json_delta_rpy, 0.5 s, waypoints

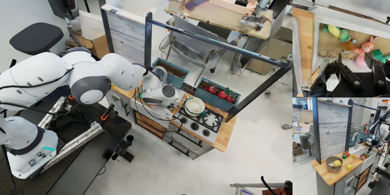R 614 -333 -2, 22 13 -97, -28 96 6, 59. Camera 134 -515 926, 44 29 -85, 56 -83 0

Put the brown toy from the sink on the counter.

{"arm": {"position": {"x": 16.8, "y": 5.0, "z": -76.4}, "rotation": {"roll": -1.9, "pitch": 2.2, "yaw": -2.8}, "grip": 0.67}}
